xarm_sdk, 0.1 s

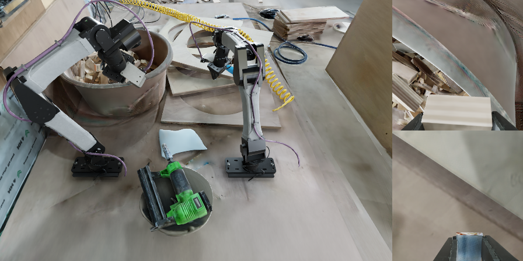R 454 -183 132, 17 14 -98, 78 -63 5, 13. L 225 181 303, 49 9 -87, -80 44 -41, 35. Camera -442 -95 793, 63 1 -77, 1 -100 0
right.set_servo_cartesian([454.1, -183.5, 132.3, 177.3, -12.4, 51.8])
right.set_gripper_position(127)
left.set_servo_cartesian([224.8, 181.0, 302.7, -154.8, 16.8, -110.8])
left.set_gripper_position(332)

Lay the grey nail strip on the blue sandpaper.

right.set_servo_cartesian([470.0, -209.0, 164.6, 174.9, -16.1, 46.4])
right.set_gripper_position(0)
left.set_servo_cartesian([265.2, 189.2, 307.0, -156.1, 16.3, -111.7])
left.set_gripper_position(0)
